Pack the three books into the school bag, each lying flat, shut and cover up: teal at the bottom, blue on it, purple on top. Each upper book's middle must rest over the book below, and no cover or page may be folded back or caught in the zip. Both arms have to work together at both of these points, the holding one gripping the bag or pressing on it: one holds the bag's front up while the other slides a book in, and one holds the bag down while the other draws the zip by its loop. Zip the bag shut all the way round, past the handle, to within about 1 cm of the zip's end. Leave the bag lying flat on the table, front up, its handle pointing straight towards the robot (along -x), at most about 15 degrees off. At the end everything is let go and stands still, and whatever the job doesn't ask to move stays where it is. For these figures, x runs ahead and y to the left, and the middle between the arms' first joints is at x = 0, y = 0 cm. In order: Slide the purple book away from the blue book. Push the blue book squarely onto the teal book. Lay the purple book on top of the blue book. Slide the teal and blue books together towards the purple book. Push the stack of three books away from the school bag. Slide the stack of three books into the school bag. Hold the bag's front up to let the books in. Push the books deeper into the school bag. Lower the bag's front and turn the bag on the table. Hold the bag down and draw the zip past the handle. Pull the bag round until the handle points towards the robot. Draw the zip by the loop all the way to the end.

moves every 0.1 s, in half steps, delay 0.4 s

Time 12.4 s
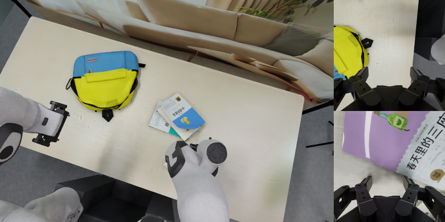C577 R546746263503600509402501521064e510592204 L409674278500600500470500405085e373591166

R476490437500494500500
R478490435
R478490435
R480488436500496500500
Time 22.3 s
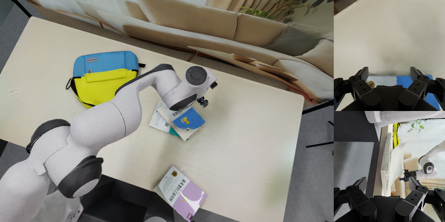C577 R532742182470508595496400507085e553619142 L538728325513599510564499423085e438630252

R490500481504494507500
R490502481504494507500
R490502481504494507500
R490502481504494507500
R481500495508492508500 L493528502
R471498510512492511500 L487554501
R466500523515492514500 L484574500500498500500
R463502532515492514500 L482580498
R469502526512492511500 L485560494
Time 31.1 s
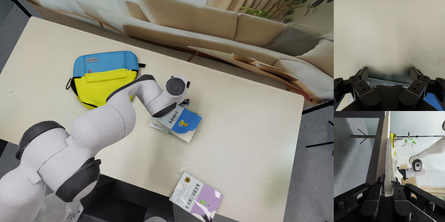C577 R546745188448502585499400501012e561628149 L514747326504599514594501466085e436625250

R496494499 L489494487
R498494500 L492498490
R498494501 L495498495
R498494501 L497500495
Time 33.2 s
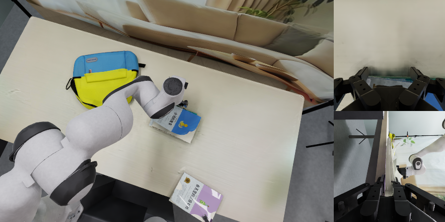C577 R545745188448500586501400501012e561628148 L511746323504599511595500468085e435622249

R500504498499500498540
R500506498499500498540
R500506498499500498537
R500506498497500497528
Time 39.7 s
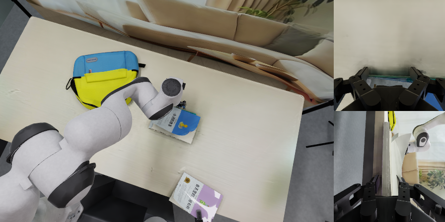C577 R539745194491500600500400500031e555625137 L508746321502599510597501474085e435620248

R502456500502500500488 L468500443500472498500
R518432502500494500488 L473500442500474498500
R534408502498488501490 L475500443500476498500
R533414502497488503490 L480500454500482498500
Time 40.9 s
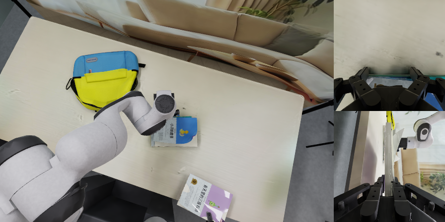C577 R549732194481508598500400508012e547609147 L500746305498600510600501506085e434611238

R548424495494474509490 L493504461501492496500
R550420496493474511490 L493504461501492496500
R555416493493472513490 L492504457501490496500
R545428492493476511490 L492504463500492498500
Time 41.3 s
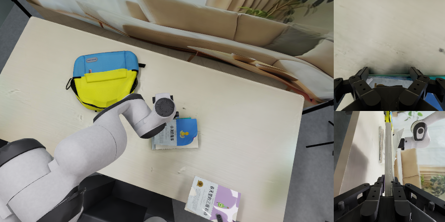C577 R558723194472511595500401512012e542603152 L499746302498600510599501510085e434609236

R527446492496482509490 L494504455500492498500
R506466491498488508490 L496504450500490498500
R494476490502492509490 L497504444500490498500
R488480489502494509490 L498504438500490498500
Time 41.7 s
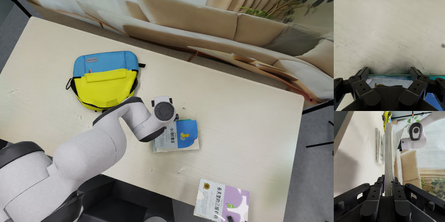C577 R566714195462515591500401516012e539599155 L499746299498599510599501514085e434608234

R490480489502494509490 L498504438500490498500
R490480489502494509490 L498504438500492498500
R490480489502494509490 L500504438501492496500
R492480490502494509490 L500504440501492496500
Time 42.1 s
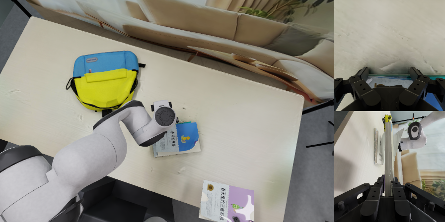C577 R569711195459517590499402518012e538598157 L499746294497599510598501518085e434607232

R492480490502494509490 L502504441501494496500
R496482491502496507490 L502504441500494498500
R498484491502496507490 L504502441
R498486491503498505490 L504502441
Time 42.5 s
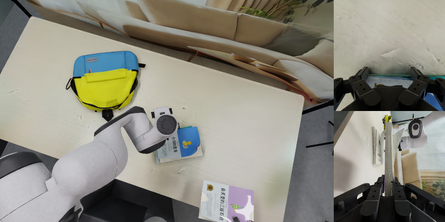C577 R569711195458517589500402518012e538598157 L500746286496599510597501522085e434605228

R498486491 L506502442
R498486489 L506504442
R498486489 L506504442
R498486489 L506504442501498496500
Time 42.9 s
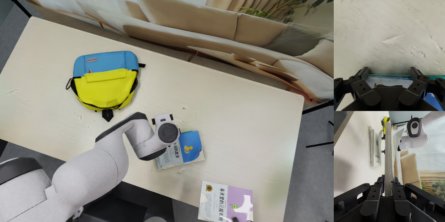C577 R568710195457516589501402518012e538598157 L501746280496599510597501525085e435604225

R498486491 L507504444
R498486491 L507504444
R500488492 L509504445
R500490492 L509504445500502498500
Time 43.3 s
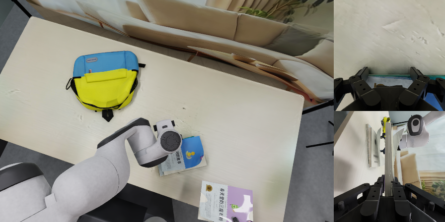C577 R568710195457516589501402518012e538598157 L503746273496599509597501525085e435603222

R502490492 L509504445
R501492494 L509504445500506498500
R501494496 L509502445500506498500
L509502445500506498500
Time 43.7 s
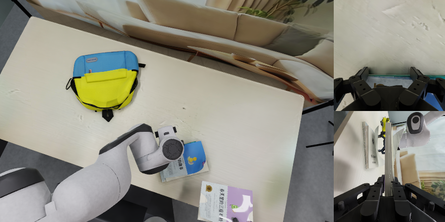C577 R568710194457515589502402517012e538598156 L505746266496599509597501526085e435603219

L510502449500508498500
L511502455500508498500
L511498486500508498500
L511494515
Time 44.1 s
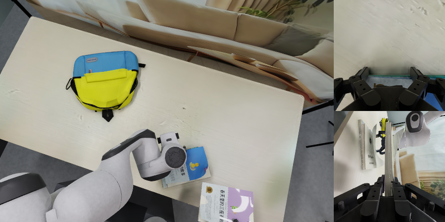C577 R568709193457514589502401517012e538598156 L507746259497600509597501524085e436603217

L515490549
L518490570
L515494567
L514502563
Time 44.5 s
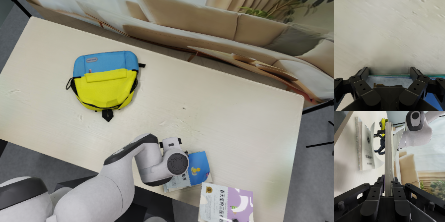C577 R568709193456514589503401517012e538598156 L509746255497600510598501522085e436602215

L514512553
L516520545
L516522535
L514528528
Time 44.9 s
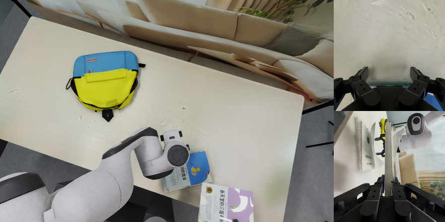C577 R568709193456514589503401517012e538598156 L511742264499599510597499522085e436603217

L513530522
L510530517
L510532511
L510534509
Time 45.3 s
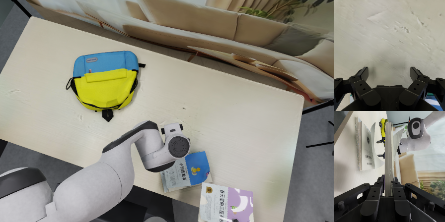C577 R568709193456514589503401517012e538598156 L511742270499599511598499522085e436604220

L509536506
L509538504
L509532504
L511526505
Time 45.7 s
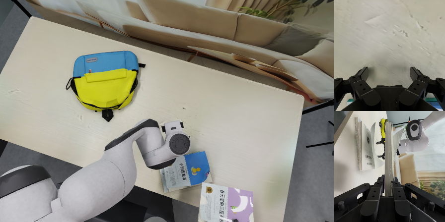C577 R568709193456514589503401517012e538598156 L512744272498599511598500522085e438605221

L513522505
L513518505
L513518505
L512518503
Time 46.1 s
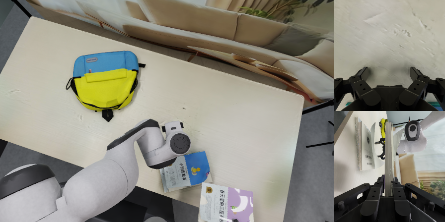C577 R568709193456514589503401517012e538598156 L511746272497599511598501522085e439607221

L512518503
L512518503
L512518503
L512518503
L512518503
L510518502
L508514502
L506510501
L504508501
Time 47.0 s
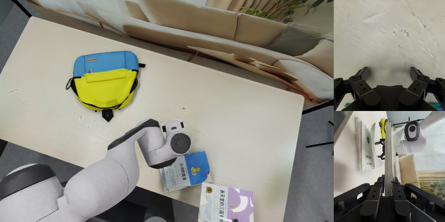C577 R568709193456514589503401517012e538598156 L512747273497599510598501521085e439607222

L504508501
L504508501
L504508501
L504508501
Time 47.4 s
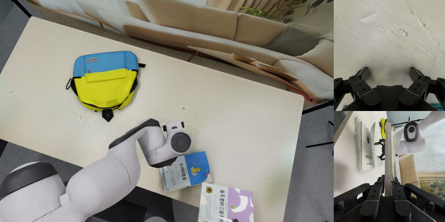C577 R568709193456514589503401517012e537598156 L512748273497600510598501520085e440608223

L504508501
L504508501
L504508501
L504508501
R480502522498494500490 L504508501
R459502544498488500490 L504508501
R440502564498484500490 L504508501
R445502557496486499490 L504508501
R440504562495486497490 L504508501
R436508563491486496490 L504508501
R430510568491486494490 L504508501
R444510554491490494490 L504508501
R441508558493490494490 L504508501
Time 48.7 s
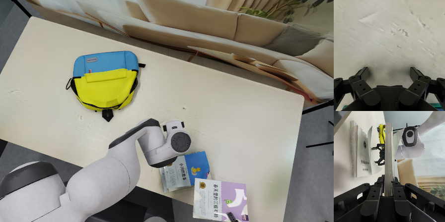C577 R562708200449511586504401515012e537597158 L512748273497600510598501520085e440608223

R440508562493490494490 L504508501
R434508571493488494490 L504508501
R449510560493492494490 L504508501
R448510564493492494490 L504508501
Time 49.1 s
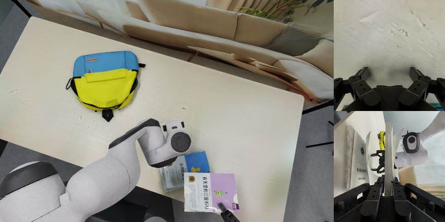C577 R553708209442512581502401517012e534595162 L512748273497600510598501520085e440608223

R445512567493492494490 L504508501
R442514570493492494490 L504508501
R439532568485494494490 L504508501
R440548560477496492490 L504508501
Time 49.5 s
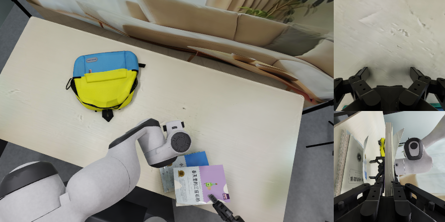C577 R545708216435513575501402518012e532593166 L512748273497600510598501520085e440608223

R458566539473500492490 L504508501
R472574522475504492490 L504508501
R487560511483506494490 L504508501
R497558505489508495490 L504508501
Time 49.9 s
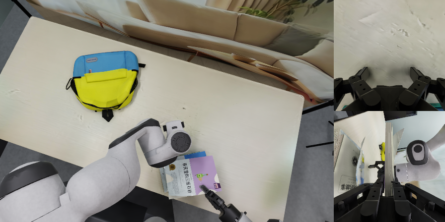C577 R537710225430515570499402520012e530592170 L512748273497600510598501520085e440608223

R502558507492508498490 L504508501
R502554507494508499490 L504508501
R504552509498506500490 L504508501
R506548510 L504508501
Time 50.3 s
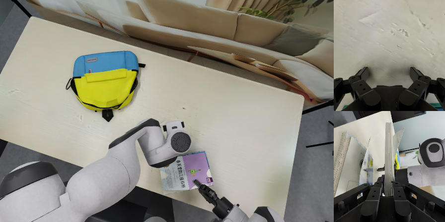C577 R532717228429524566495405530012e530592173 L512748273497600510598501520085e440608223

R510546511505504497490 L504508501
R510540511505504497490 L504508501
R510540509505504497490e538528515 L504508501
R511540507505506497490e538528515 L504508501
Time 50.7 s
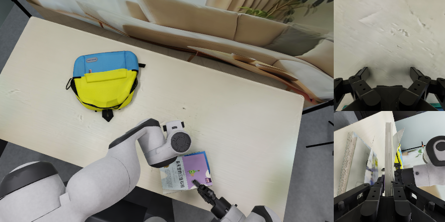C577 R532722227430526566496406533012e533594173 L512748273497600510598501520085e440608223

R513542507505506497490 L504508501
R511540507505506497490 L504508501
R509536506503504497490 L504508501
R509530506 L504508501
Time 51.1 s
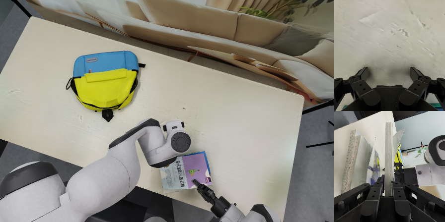C577 R532725227429524566496405531012e537596174 L512748273497600510598501520085e440608223

R507526506 L504508501
R507524506 L504508501
R505522505 L504508501
R505522505 L504508501
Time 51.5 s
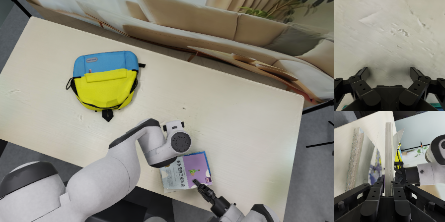C577 R533727227430523567497405529012e539599174 L512748273497600510598501520085e440608223

R503522505 L504508501
R503522505 L504508501
R503522505 L504508501
R503522505 L504508501
R503522505 L504508501
R503520505 L504508501
R501516502 L504508501
R501510502 L504508501
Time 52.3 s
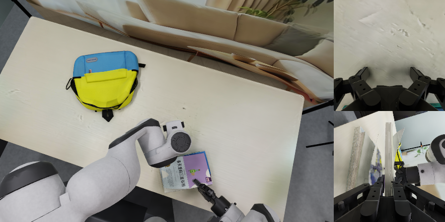C577 R533727228430523567497404529012e540599174 L512748273497600510598501520085e440608223

R502504500 L504508501
L504508501
R504498499 L504508501
R504498499 L504508501
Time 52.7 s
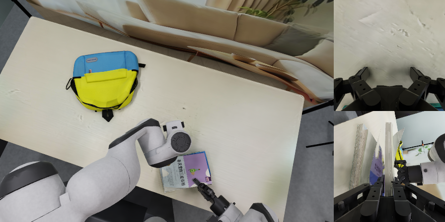C577 R534730228431524568496404529012e541600175 L512748273497600510598501520085e440608223

L504508501
L504508501
L504508501
L504508501
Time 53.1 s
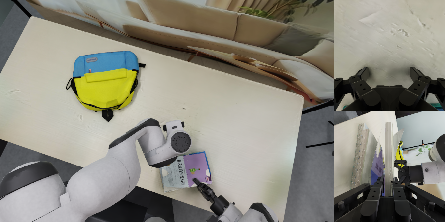C577 R534730228431524568496404529012e542601176 L512748273497600510598501520085e440608223

R500494500500500500522 L504508501
R500492500500500500522 L504508501
R502490499500500500522 L504508501
R503488497500500500513 L504508501
R513488487498500500500 L504496501
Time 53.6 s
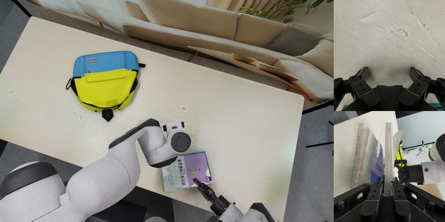C577 R534730228431524568495404529012e542601176 L512748273497600510598501520085e440608223

R522490476494498499500 L504486499
R533492465492496500500 L510486484
R539494456488492499500 L515488471
R541494450487490501500 L518490457
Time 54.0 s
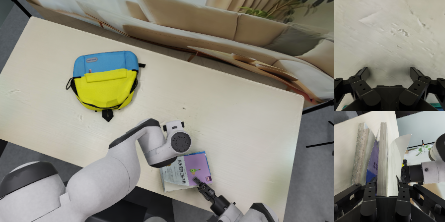C577 R534730228431524568495404529034e542601176 L512748273497600510598501520085e440608223

R541494448487490501500 L519492447
R534494442489492504500 L519492445
R529492437491496504500 L517492445
R515490421501502506500 L511494447501494502500
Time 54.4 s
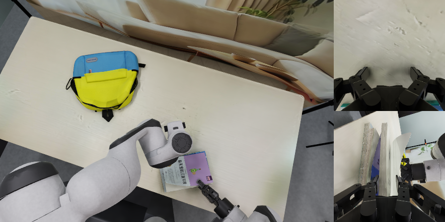C577 R539731225432528567493406532034e542601175 L514747271498600509598500519085e440608222

R505490409509508506500 L506494448501494502500
R494488396515512506500 L504494450501494502500
R489490390519514505500 L499494451501494502500
R483492391521514505500 L498496450501494502500
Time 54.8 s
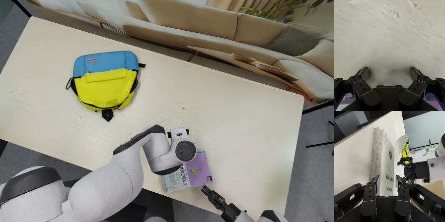C577 R545732218431532565490407536034e542601173 L518747264499600509599499517085e441608220

R478492394522514503500 L496496450
R478498404524516504500 L497496446501500502500
R478504412526516502500 L498496440501504502500
R478516427528518503500 L498496438501506502500
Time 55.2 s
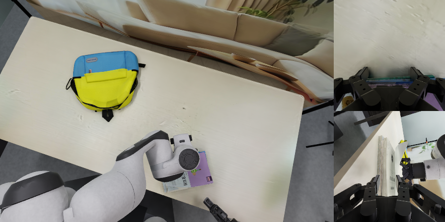C577 R546731205436528571493405532034e543602167 L521747258500600509598499517085e442608217

R480528436532520504500 L501496436501508502500
R480536444534520504500 L500494438503510503500
R480542446536522503500 L500494440503512503500
R485532461528516503500 L499494442503514503500
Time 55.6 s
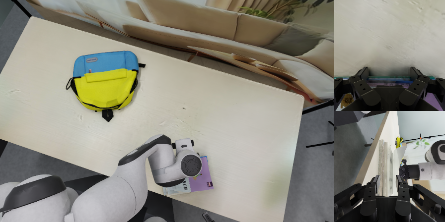C577 R544731191444521580496403523034e546605158 L523747253500600509599499516085e442608215

R491518475520508503500e531556466 L501494445503518503500
R497504487512502503500e518532486 L500494447503522503500
R503494497508498502500 L502492447503524503500
R504490499506498501500 L502492449503524503500
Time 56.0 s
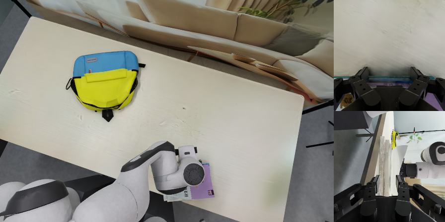C577 R542736184454510588497401510034e551613149 L525747246500600509599499511085e443608212

R502490500 L501492453503524503500
R500492500 L501492459504522501500
R500492500 L497492468506516501500
R500492502 L496492474506514501500
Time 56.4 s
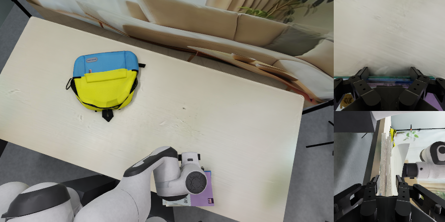C577 R541739181457505590498400505034e555619145 L527748239501600508600499502085e443608211

R500492502 L498492475506514501500
R498492501 L498492475504516501500
R498492501 L498492473504518501500
R498492501 L498492475504516501500
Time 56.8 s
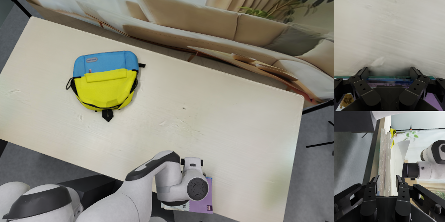C577 R541739181457505590498400505034e555619145 L528748235501600508600499494085e443608210

R498492501 L496492481504512501500
R498492501 L495492486504508501500
R498494500 L494492490506506501500
L494492490506506501500
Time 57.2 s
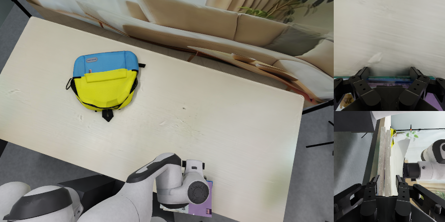C577 R541739181457505590498400505034e555619145 L529748232502600508599499489085e443608209

L494492490506506501500
L492494490504506501500
L492494492504504501500
L492494492504504501500
